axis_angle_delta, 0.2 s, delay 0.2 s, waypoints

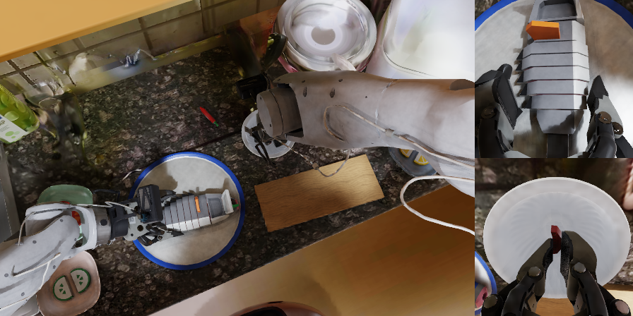R 512 -189 40, 21 0 -98, 0 -100 0, 8. L 417 73 30, -7 -85 -53, -99 14 -10, 74. Camera 238 -5 812, 31 -12 -94, -35 -94 0

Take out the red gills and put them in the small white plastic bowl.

right position: 0.0 0.0 -0.4; rotation: 0.44 0.52 -0.73 0.5; gripper: 0.0
left position: 0.0 0.0 0.0; rotation: 0.25 -0.67 -0.70 0.3; gripper: 3.3
